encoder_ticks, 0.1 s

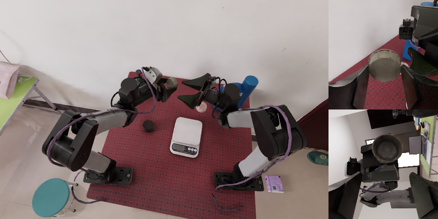R joints 17 95 32 66 -45 105, 318 -26 230, 46 89 4, -18 14 -97, 80. L joints -24 83 33 52 29 -1, 344 28 230, 60 -80 3, -80 -60 0, 53. Camera -141 32 864, 49 2 -87, 5 -100 0
2238,3128,2416,2795,1531,3243,80,1770,2989,2426,2636,2378,2037,53

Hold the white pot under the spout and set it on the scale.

2244,3134,2431,2830,1556,3260,80,1779,2960,2432,2649,2393,2026,40
